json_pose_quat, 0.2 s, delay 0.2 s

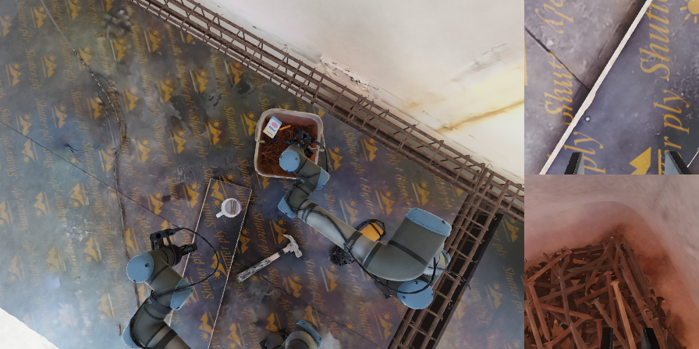R 754 -272 59, 18 -47 -87, -88 -46 7, 22. L 618 379 212, -7 -14 -99, -23 -96 15, 60. Camera 637 19 1281, 7 -4 -100, -51 -86 0
{"right": {"position": [0.754, -0.272, 0.059], "rotation": [0.162, 0.831, -0.492, 0.202], "gripper": 0.022}, "left": {"position": [0.618, 0.379, 0.212], "rotation": [0.075, 0.990, -0.116, -0.024], "gripper": 0.060}}

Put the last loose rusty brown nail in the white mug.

{"right": {"position": [0.754, -0.274, 0.055], "rotation": [0.162, 0.831, -0.492, 0.204], "gripper": 0.000}}
